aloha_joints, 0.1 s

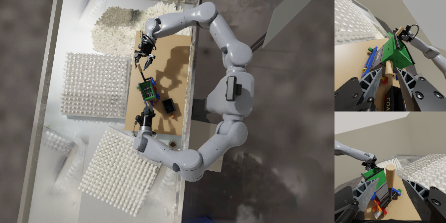R joints -2 -35 -16 -68 98 4 62, 534 -137 243, 26 95 -14, 90 -29 -32, 58. L joints -31 -55 71 -81 -132 12 -65, 459 81 199, 4 -93 -36, -64 -30 71, 33. Camera 334 175 1167, 1 -7 -100, -99 -10 0
[-0.538, -0.960, 1.246, -1.410, -2.307, 0.216, -1.133, 0.40, -0.032, -0.606, -0.285, -1.189, 1.711, 0.070, 1.075, 0.70]

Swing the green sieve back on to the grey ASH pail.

[-0.537, -0.960, 1.246, -1.410, -2.307, 0.216, -1.133, 0.41, -0.032, -0.606, -0.285, -1.189, 1.711, 0.070, 1.075, 0.75]
